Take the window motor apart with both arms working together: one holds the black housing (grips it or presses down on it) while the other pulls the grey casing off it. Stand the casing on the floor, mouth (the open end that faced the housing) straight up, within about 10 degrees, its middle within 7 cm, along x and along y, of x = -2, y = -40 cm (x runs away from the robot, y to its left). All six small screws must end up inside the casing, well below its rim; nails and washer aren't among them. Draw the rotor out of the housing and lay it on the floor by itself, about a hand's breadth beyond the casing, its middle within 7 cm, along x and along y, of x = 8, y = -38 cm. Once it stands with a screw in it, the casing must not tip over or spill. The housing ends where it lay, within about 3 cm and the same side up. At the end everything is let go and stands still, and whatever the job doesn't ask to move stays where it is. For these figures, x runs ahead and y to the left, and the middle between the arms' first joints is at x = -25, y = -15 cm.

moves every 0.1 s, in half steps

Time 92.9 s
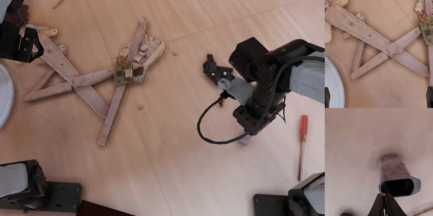C562 R553655320501600497576501565006 L422618352511588547597500476097

R507494508504484504495
R509498509504488504495
R509498511504488506495
R507498514504488506495
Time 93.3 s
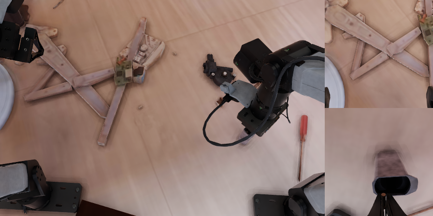C562 R556656319502600495572502569006 L422618352511588547597500476097

R503498516506488506495
R497494514506492506495
R493492513506494506495
R493490511506498506495
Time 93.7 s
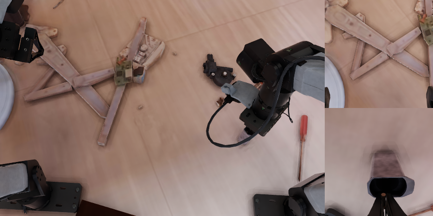C562 R557657320502600495569502572006 L422618352511588547597500476097

R493490511506500506495
R493490511506500506495
R491490511506500506495
R493490511506500506495
